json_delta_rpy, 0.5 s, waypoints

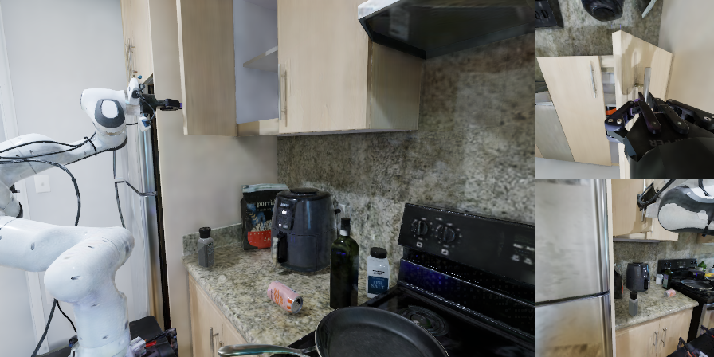R 372 336 704, 99 -13 -1, 13 99 -3, 14. Camera -46 -740 552, 61 78 -13, 79 -62 -2

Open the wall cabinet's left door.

{"arm": {"position": {"x": -15.2, "y": 31.4, "z": -2.1}, "rotation": {"roll": 1.4, "pitch": -0.9, "yaw": -4.9}, "grip": 0.00}}
